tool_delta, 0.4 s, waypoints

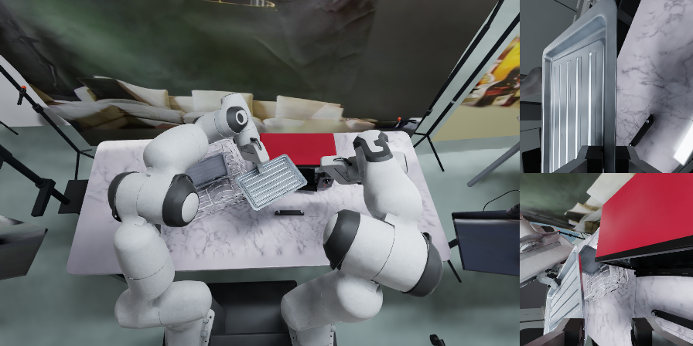R 219 955 553, -84 52 17, 54 84 10, 33. L -6 964 575, 35 68 -64, -37 73 57, 7. Camera 1241, 0 87 50, 100 0 0

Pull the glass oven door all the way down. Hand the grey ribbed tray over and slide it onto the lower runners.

R496476487504498483502 L483476507510497502493
